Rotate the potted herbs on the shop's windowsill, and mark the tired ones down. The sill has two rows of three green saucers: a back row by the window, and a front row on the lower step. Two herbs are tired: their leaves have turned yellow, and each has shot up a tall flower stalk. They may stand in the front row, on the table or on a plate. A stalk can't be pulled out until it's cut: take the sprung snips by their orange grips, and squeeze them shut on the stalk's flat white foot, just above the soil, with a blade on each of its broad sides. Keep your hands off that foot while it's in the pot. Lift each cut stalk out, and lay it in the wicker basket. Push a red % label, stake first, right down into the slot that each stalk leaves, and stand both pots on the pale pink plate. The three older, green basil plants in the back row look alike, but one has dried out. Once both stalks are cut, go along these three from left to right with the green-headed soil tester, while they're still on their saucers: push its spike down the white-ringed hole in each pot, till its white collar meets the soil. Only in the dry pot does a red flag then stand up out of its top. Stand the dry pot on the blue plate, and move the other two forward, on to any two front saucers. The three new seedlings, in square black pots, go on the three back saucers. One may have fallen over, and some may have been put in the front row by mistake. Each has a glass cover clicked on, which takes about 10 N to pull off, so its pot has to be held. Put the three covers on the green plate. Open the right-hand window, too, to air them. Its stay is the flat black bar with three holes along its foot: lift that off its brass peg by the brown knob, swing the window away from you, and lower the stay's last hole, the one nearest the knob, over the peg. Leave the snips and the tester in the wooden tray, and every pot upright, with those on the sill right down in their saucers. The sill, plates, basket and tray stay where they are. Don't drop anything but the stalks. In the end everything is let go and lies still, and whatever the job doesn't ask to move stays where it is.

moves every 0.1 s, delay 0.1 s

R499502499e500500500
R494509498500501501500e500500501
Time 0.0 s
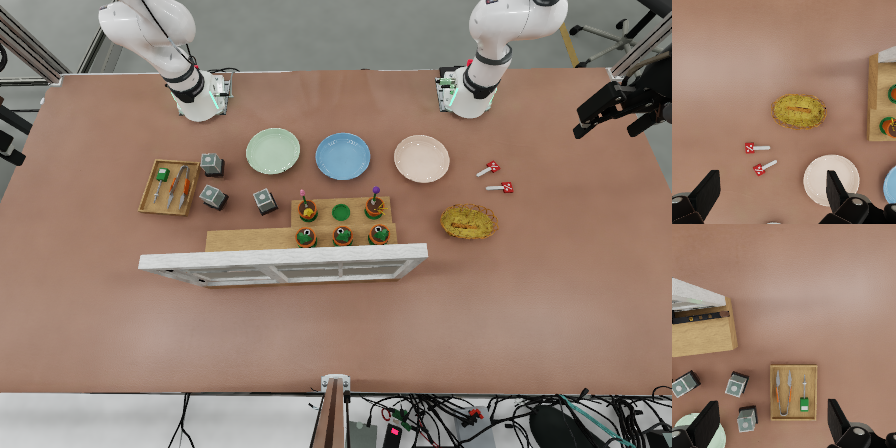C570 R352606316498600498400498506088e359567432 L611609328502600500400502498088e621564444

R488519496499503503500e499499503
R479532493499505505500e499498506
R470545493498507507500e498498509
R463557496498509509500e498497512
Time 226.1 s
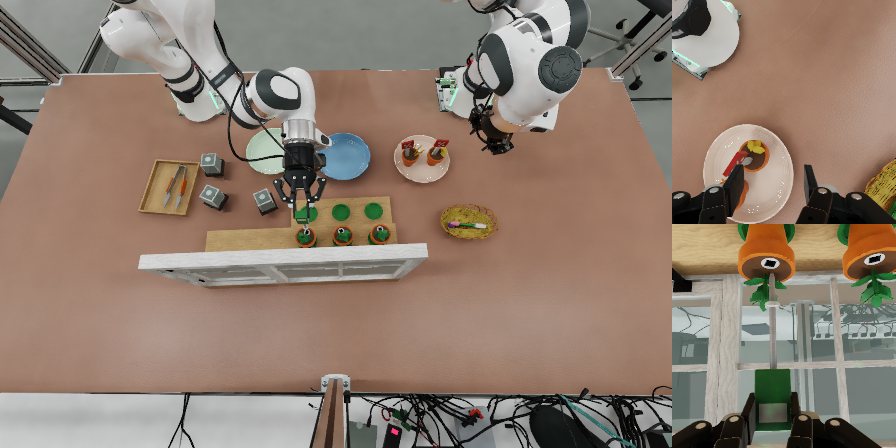C570 R474669313503532405600500504030e391576424 L597675375512595529554519418054e554603467

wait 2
R499502501
R499505502
R499506502
R499507502
R499507502
R499505501
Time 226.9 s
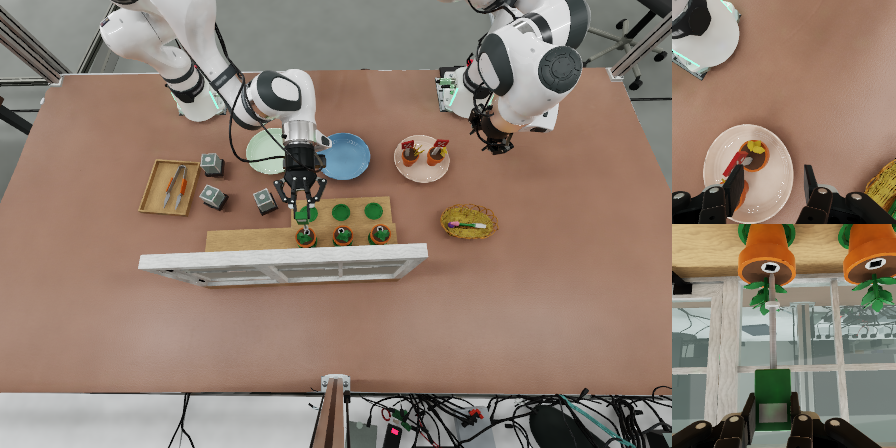C570 R474670314503532405600500504030e391577423 L597675375512595529554519418054e554603467

R499503501
R499501501
hold
hold
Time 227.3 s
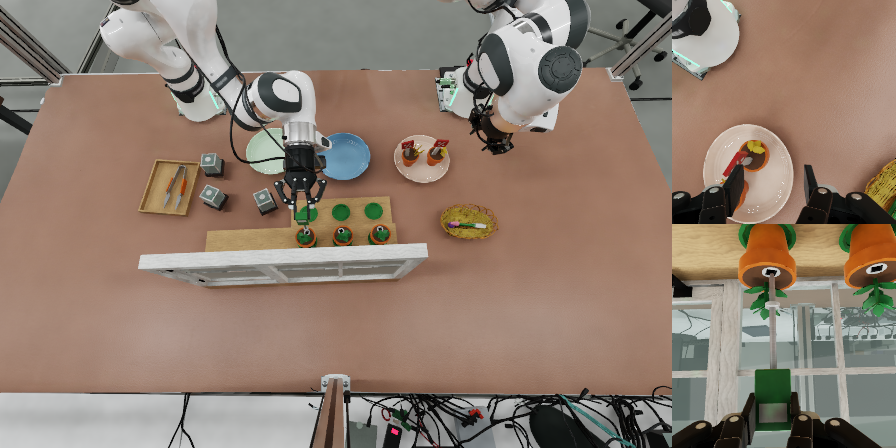C570 R474671313503532405600500504030e391577423 L597675375512595529554519418054e554603467

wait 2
R499500502
R499500502
R499500502
R499501502
R499503502
R499505502
R499506501
R499507501
R499508501
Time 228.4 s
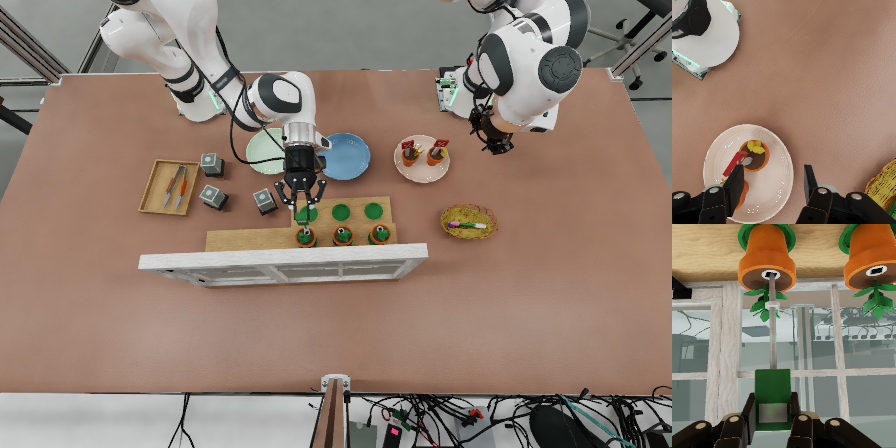C570 R474672314503532405600500504030e392577423 L597675375512595529554519418054e554603467

R499509501
R500510501
R500510501
R500510501
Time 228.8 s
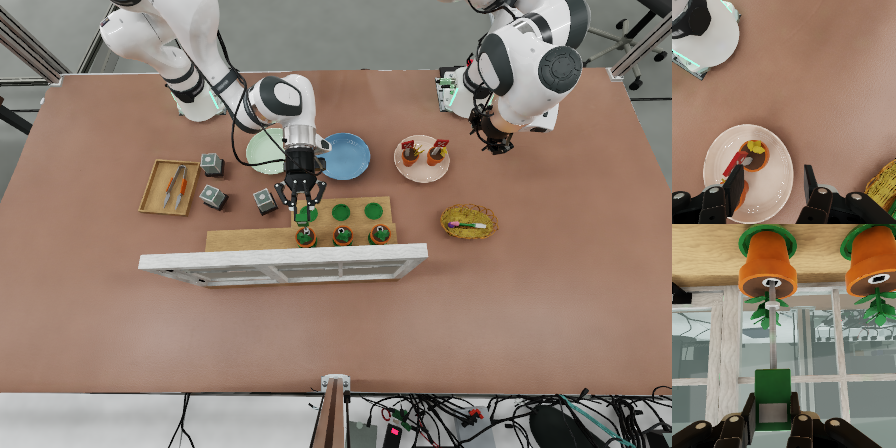C570 R474675314503532405600500504030e392578422 L597675375512595529554519418054e554603467

R500509501
R501509501
R501509501
R501509501
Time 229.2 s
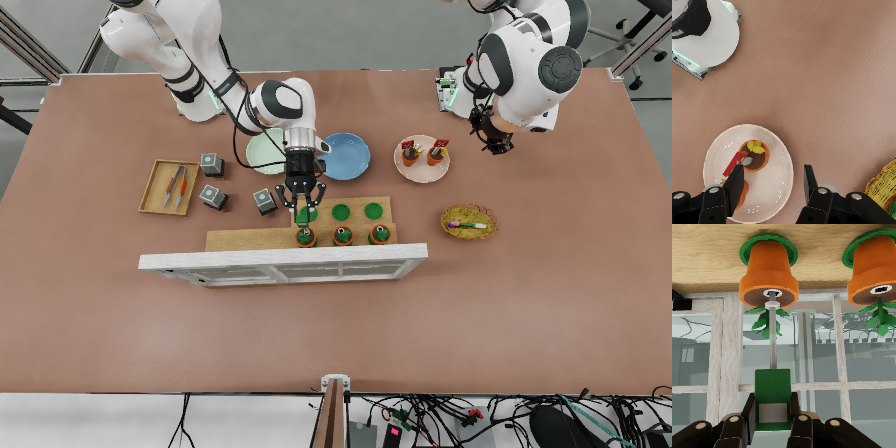C570 R473677314503532405600500504030e393579421 L597675375512595529554519418054e554603467

R501510501
R501510501
R501509501
R501507500
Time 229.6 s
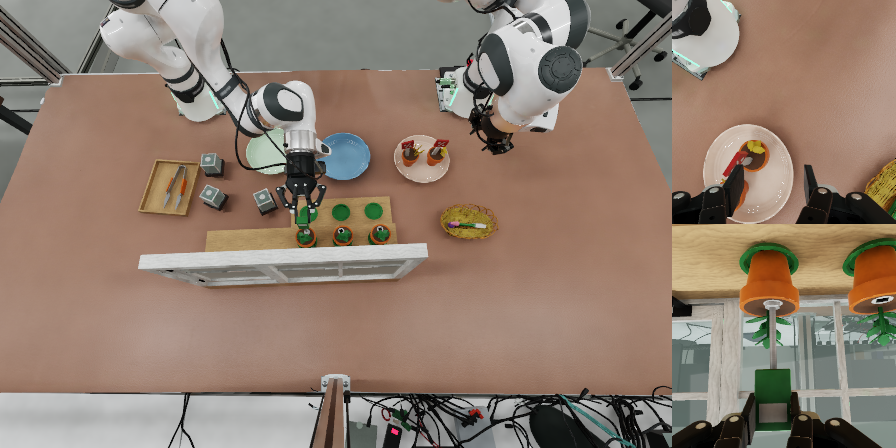C570 R473679314503531405600500504030e394580420 L597675375512595529554519418054e554603467

R501507500
R501507500
R501507501
R501507501
R501507501
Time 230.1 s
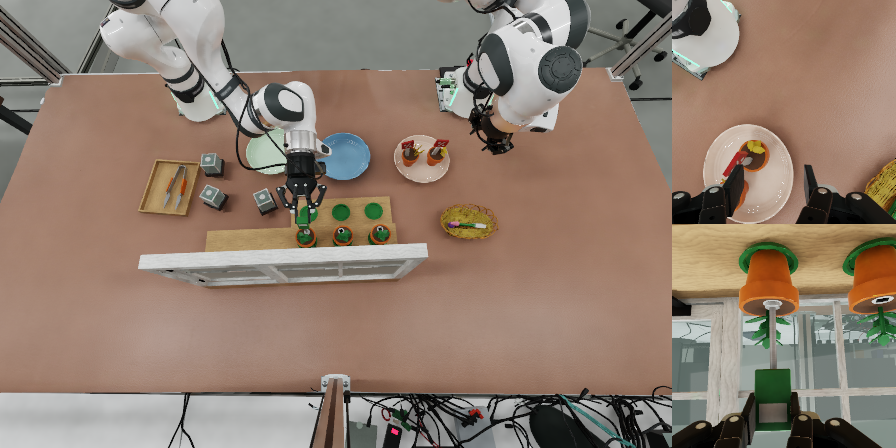C570 R474680314503531405600500504030e394580420 L597675375512595529554519418054e554603467

R501507500
R501507500
R501507500
R501503500
R501499500
R501495500
R501490500
R501486500
R501482500
R500478500
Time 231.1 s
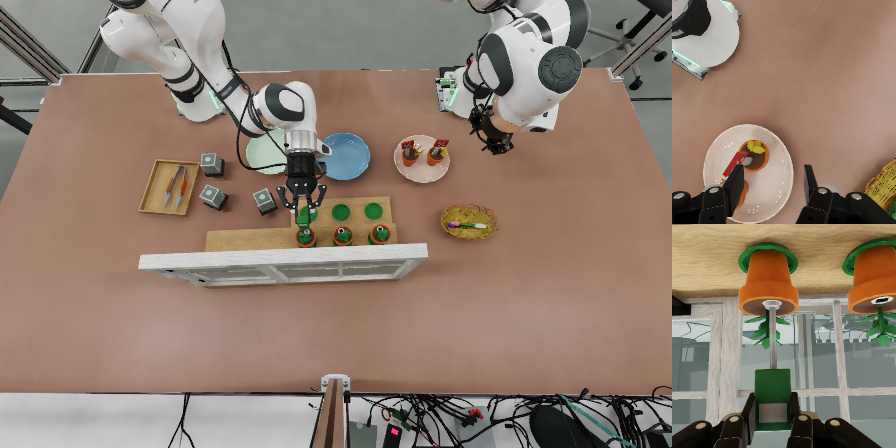C570 R474679314503531405600500504030e394580420 L597675375512595529554519418054e554603467

R499474500
R498470500
R497466500
R492465502503501502490
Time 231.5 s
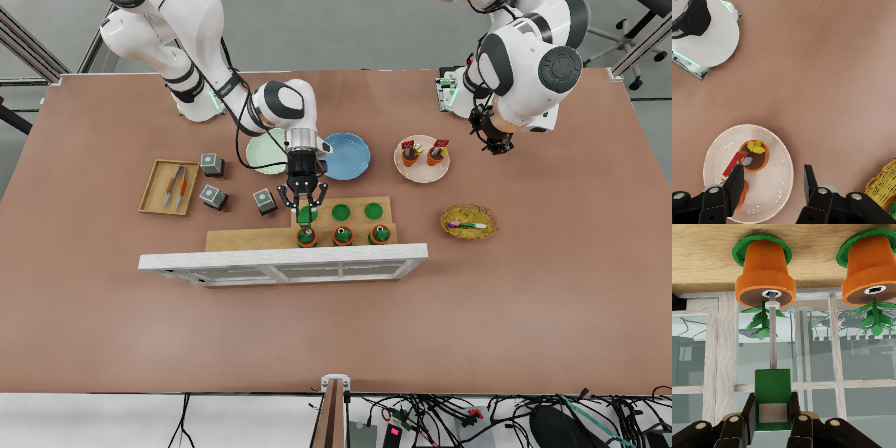C570 R475677314505530405600499504030e394579421 L597675375512595529554519418054e554603467

R487465503505502502490
R472472507509502502490
R458479511512502502490
R446485515514502502490
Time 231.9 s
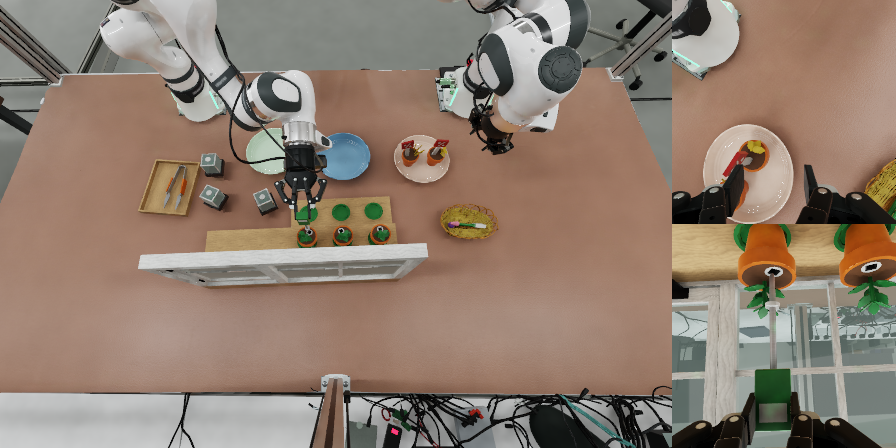C570 R474671314504533406600498504030e390576424 L597675375512595529554519418054e554603467

R449486516512502502490
R448486518513501502490
R447487520513501501490
R444488521515501501490
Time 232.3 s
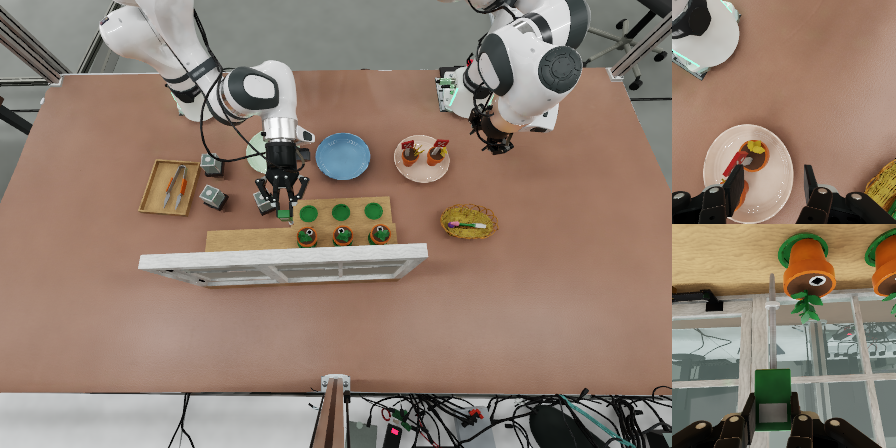C570 R461671316503545411600498503030e383571429 L597675375512595529554519418054e554603467

R452487519512501501490
R452487519512501501490
R452488521512501501490
R448490522513501501490
